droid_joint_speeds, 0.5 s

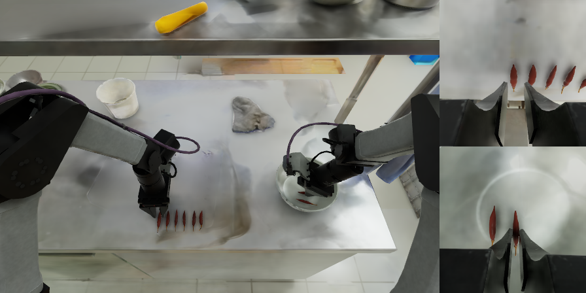R joints -2 128 63 -20 -26 -82, 353 -266 22, 8 44 -89, 99 -16 1, 8. L joints -24 125 61 -27 0 -28, 260 166 30, -3 1 -100, 8 -100 -2, 20. Camera 23 -28 700, 58 4 -82, 7 -100 -1

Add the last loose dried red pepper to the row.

[0.00, -0.07, -0.02, -0.02, 0.00, 0.03, 0.92, 0.45, -0.55, -0.23, -0.30, 0.00, 0.44, 0.76]
